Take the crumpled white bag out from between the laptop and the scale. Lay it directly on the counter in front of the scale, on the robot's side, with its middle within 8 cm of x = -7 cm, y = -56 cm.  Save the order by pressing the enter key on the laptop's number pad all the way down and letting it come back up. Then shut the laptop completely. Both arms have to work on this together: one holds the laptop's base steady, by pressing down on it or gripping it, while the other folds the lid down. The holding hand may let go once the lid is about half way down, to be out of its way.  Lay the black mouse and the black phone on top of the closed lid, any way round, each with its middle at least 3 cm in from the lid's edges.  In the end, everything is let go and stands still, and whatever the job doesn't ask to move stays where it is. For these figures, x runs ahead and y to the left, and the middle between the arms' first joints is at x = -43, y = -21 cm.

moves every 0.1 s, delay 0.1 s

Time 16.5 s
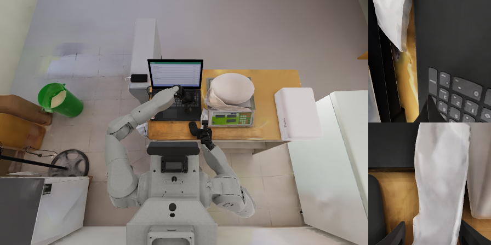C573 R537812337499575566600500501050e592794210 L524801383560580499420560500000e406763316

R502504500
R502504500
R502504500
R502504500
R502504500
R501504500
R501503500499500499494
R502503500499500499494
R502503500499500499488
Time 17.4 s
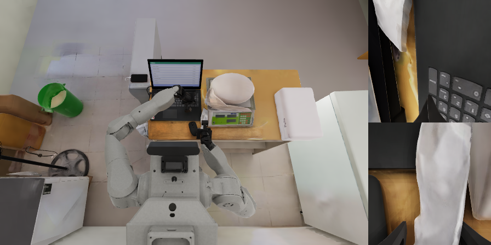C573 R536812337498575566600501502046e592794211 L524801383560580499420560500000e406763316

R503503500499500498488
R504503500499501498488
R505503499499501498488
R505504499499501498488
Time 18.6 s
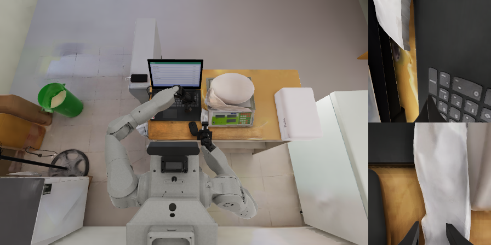C573 R538812335500574567600499501024e594792208 L524801383560580499420560500000e406763316

R500496476501498500500
R500495478502497501500e509485476
R500494482502497501500e507486479
R499495484
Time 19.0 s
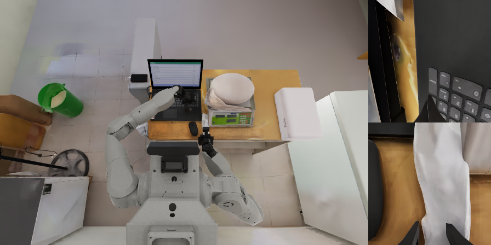C573 R539811326499574567600498504024e599787200 L524801383560580499420560500000e406763316

R498494489501498501500
R498493491502498501500
R498493492502498501500
R498493492
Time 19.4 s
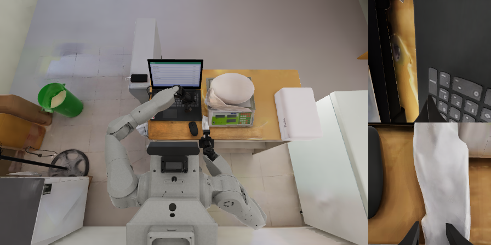C573 R540812322498574568600498505024e601783195 L524801383560580499420560500000e406763316

R498493492501498502500e502493489
R498493494502498502500e500494490
R497494496
R496493499
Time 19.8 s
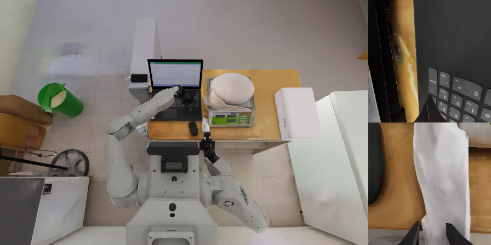C573 R541812319497573568600498506023e602780192 L524801383560580499420560500000e406763316

R496492501
R496492501
R496492501
R497494501
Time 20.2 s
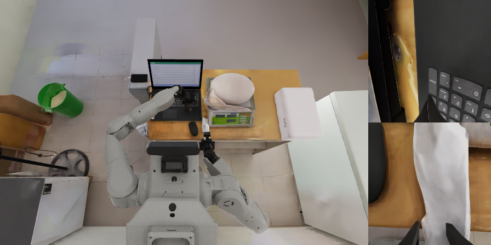C573 R540811319497573568600498507023e602780192 L524801383560580499420560500000e406763316

R499497502
R499498501
R500498501
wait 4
R502498497501492500500
R504497493501484500500
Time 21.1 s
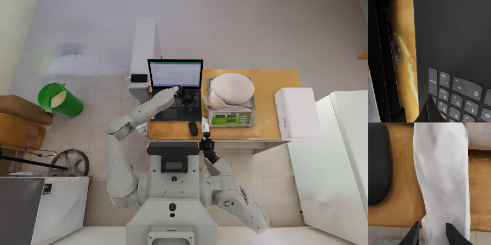C573 R539810319494572569600500508023e604779192 L524801383560580499420560500000e406763316

R510499490501479498500e571448520
R511502489500477498500e576439527
R512502490499474499500e577431534
R515502492499472498500e577422540
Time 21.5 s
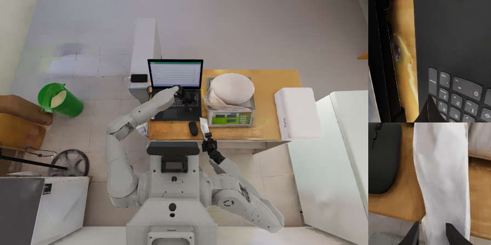C573 R541808318482570569597500526023e620768196 L524801383560580499420560500000e406763316

R519503492498469498500e576414546
R521503493498467498500e572408551
R525505494497464497500e566406551
R527505494497462497500e555412546
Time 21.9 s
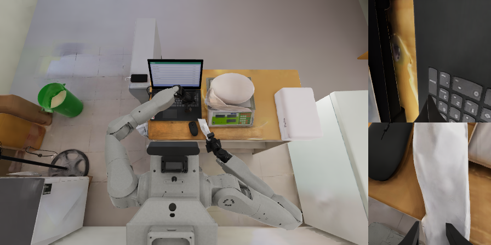C573 R545807317468570564589499545023e635752204 L524801383560580499420560500000e406763316

R530505496496461497500e543424537
R532506496496461497500e528447522
R534507496496463497500e515468512
R537507497496466496500e508481507
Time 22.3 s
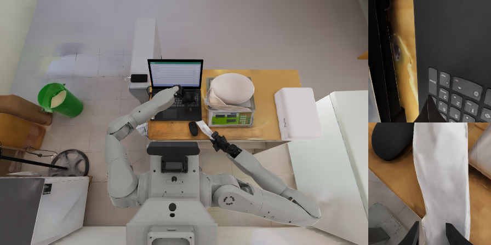C573 R551806318450570550569498572023e645735211 L524801383560580499420560500000e406763316

R538508499496471496500e506489508
R538508502497474497500
R536506506498478497500
R532506506498481496500e504500516
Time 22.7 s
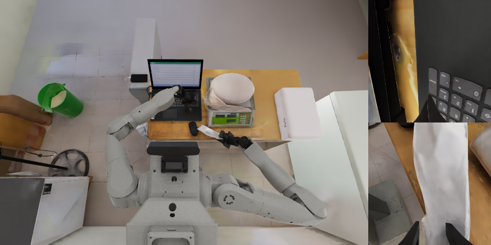C573 R564807319436572527537499593023e648731215 L524801383560580499420560500000e406763316

R528504506499482498500e500508513
R529501510500481500500e501507517
R535501517501483498500
R529499516501485498500
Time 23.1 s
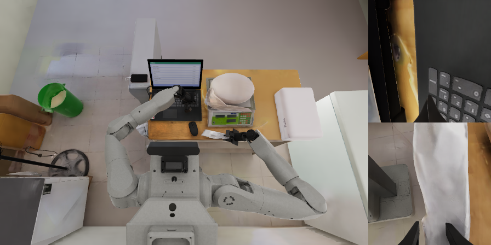C573 R574809319433574507510500599023e649730222 L524801383560580499420560500000e406763316

R522498513501489498500e502501518
R517500509500491498500e499508511
R514501507500492500500e499508508
R515502508500493499500
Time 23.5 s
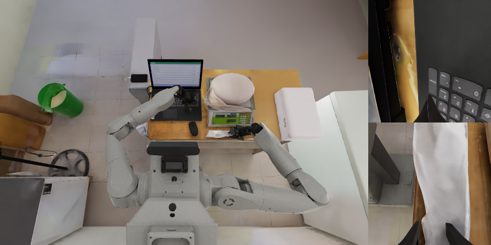C573 R581809323434575496493499600023e651727231 L524801383560580499420560500000e406763316

R514499511501495499500
R511497509501496499500
R508500506
R505505503500499499500
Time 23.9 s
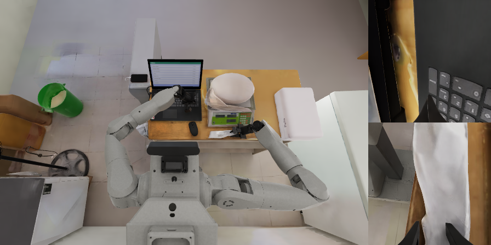C573 R585809325435576492485498599023e652726235 L524801383560580499420560500000e406763316

R504508501
R504505504
R504502504
R504500505
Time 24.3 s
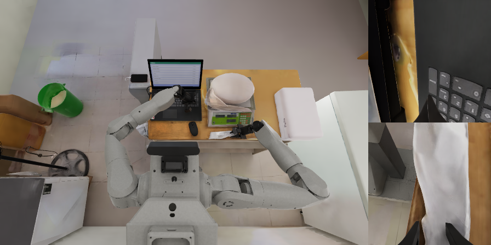C573 R585811324435575490483499599023e652725237 L524801383560580499420560500000e406763316

R502502501499501500527
R502502501499501500527
R502500502500500500517
R503500501
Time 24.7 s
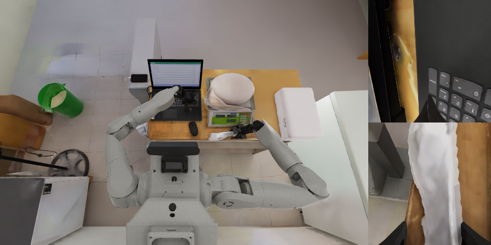C573 R586811325435575490483499599048e652725237 L524801383560580499420560500000e406763316

hold
R501502499
hold
hold
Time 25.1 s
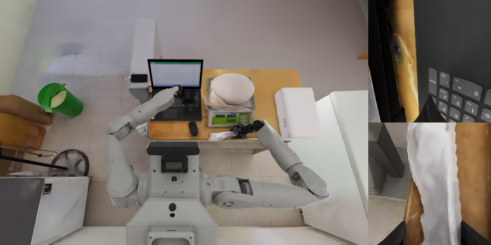C573 R586812325435576490484499599049e652725237 L524801383560580499420560500000e406763316

hold
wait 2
R500494500500501500500 L506508500
R500486499500501501500 L506508500
R500478495499502503500 L510514499
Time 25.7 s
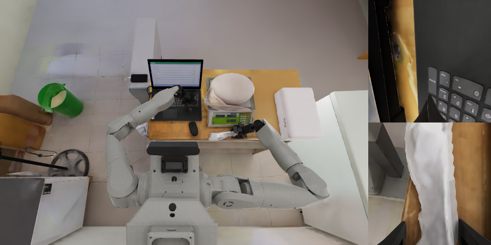C573 R587810327435575492485498599049e652725236 L524802384561580500420561499000e406763316

R496475492498504504494e492525471 L510513498
R493473492497506505494e489535466 L510514497
R482478496499513507488e484543461 L504514497
R475485499500519506488e482542462 L501512499e499499501
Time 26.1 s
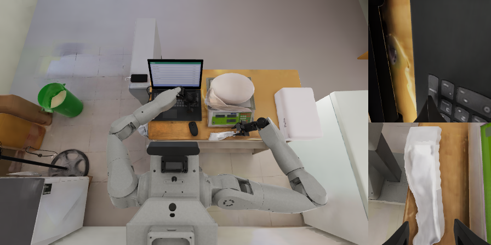C573 R586799328432573495490498599041e650730230 L527806384561579500421561500000e409765316

R469490502501521506488 L500511499e498497501
R468492503501521506488 L499511499
R470492504501519505488 L498509499
R470490505501519504488e476537476 L498507499
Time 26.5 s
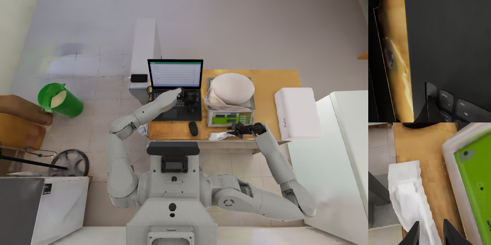C573 R575795329429568515519498598021e643744218 L528808384562578499422562500000e409764317

R481493502500511503490e480530484 L497507499
R482492505502512503492e480529485 L497507499
R482493506502514503495 L497507499e497496502
R480492503501511503500 L498507499e496495503
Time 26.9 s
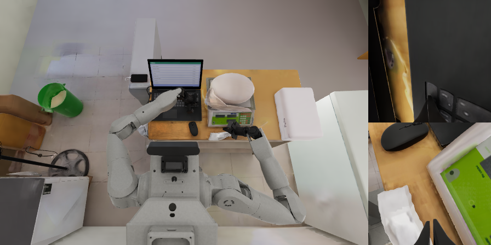C573 R568793331431566530538498593002e637754211 L528808384562578499422562501000e409764317

R487495501500506502500 L498506499
R491496503501506502500 L498506498
R491496503501506502500 L498506498
R489495502501506502500 L498506498
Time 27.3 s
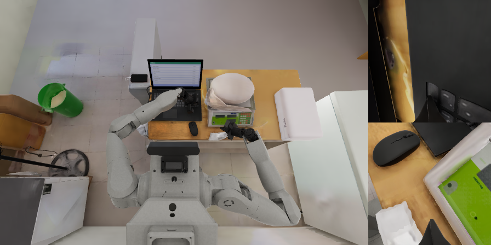C573 R564791332433564537547498588000e632759208 L529808384562579500421562501000e409763318

R490496501500505501500e487515495 L498506498
R491497501500505501500 L498506498
R492496503501505501500 L498506498e497495502
R492496502501505501500 L498506498e496495503
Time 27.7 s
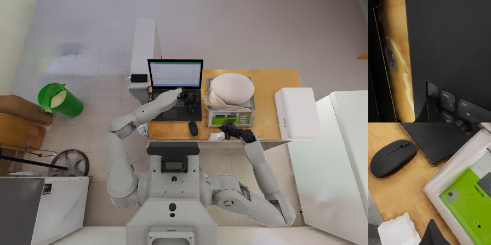C573 R560790333435563542554499584000e629763206 L529808384562578500422562501000e409762318

R494497501501503501500 L498506498
R496498500 L498506498
L498506498
L498506498
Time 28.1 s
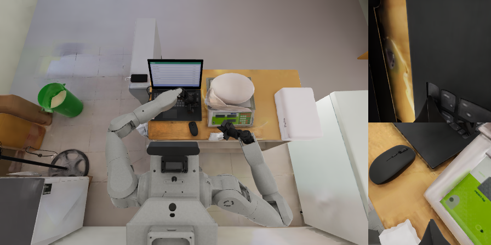C573 R559789333436562545556499583000e626765205 L529808384562578500422562501000e408761319

L498506498
L498506498
L498506498
L498506498
L498506498
L496491498
L494476499
L493476502
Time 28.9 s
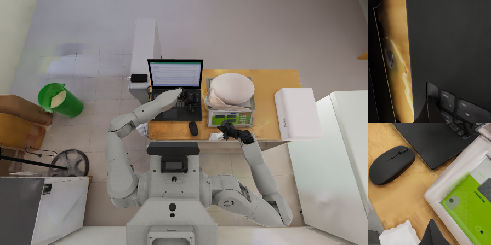C573 R559789333436562545557499582000e626765205 L528808383561580499420561500000e408761319

L490473510498493499500
L487468514494486499500
L483467515493483499500
L482469517493483500500
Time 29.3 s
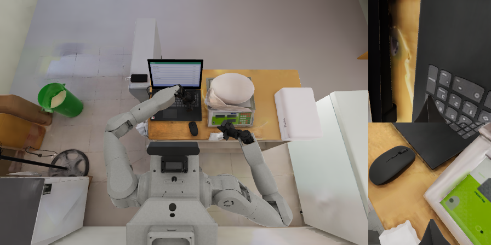C573 R559789333436562545557499582000e626765205 L523801385559581501420558485000e404758319

L482471516492483500500
L483470515493484500500
R490503508499504500500 L483469515493484500500
R479505516499507500500 L483469516493483500500
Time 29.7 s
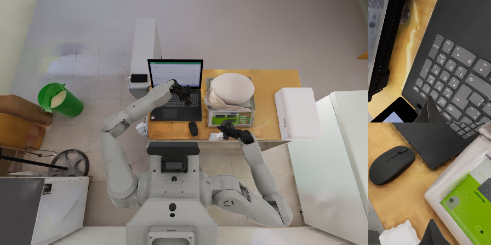C573 R558790333437563546558499582000e626766206 L515792391556583505426553459000e401756319

R471502520500506500500e492519524 L483469517493483500500
R473499523502506499500e491519526 L483469516493483500500
R475500522501507499500 L483469516493483500500
R475500523501507500500 L483469516493483500500
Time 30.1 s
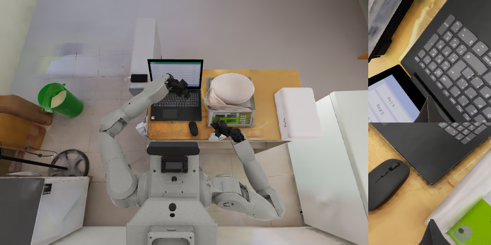C573 R547793340442564550566500576000e621774214 L508783396553585508438545436000e399752321

R473501523501507501500 L483469518493483500500
R473502522500507501500e480523525 L483470519494483500500
R475503523500508500500e480520526 L483471520494484500500e501489506
R475503522500507500500 L483472520494485501500e502489507
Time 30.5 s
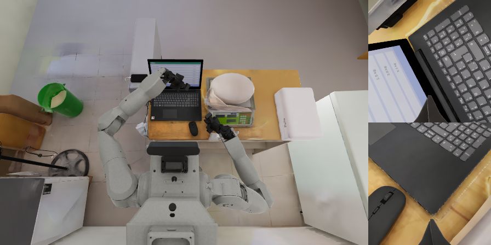C573 R536795348448564556573500568000e612785222 L501773401549587510455535418000e398748322

R478506523501507499500 L485473522496488501500
R477509522500507501500 L486472523499491502500
R479517519499505501500e487510520 L488472523500492502500
R485520519500503500500 L488472524499492502500
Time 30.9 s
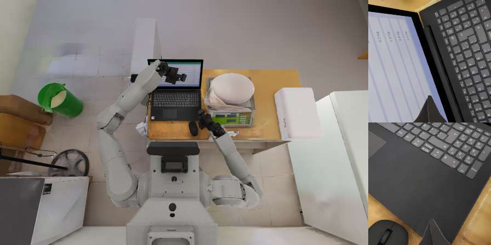C573 R525799355453565560579500561000e602792230 L492766409544589511468527409000e398744325

R495520519501504499500 L487473525499491502500
R494518513501503500500 L487473526500491503500
R494515504e504498505 L487473526500492503500
R499512502e512493505 L488474526499492503500
